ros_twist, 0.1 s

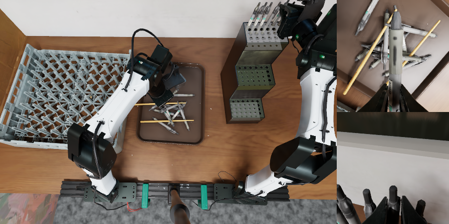R 541 -321 411, 95 25 -19, 26 -97 -1, 11. L 333 46 186, 6 -23 -97, -83 -56 8, 10. Camera 24 19 906, 34 1 -94, 2 -100 -1

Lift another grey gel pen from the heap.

right_twist: {linear: {x: -0.001, y: -0.001, z: -0.012}, angular: {x: 0.00, y: 0.00, z: 0.00}}
right_gripper: {position: 0.000}
left_twist: {linear: {x: 0.009, y: -0.047, z: 0.072}, angular: {x: -0.01, y: -0.10, z: 0.06}}
left_gripper: {position: 0.000}
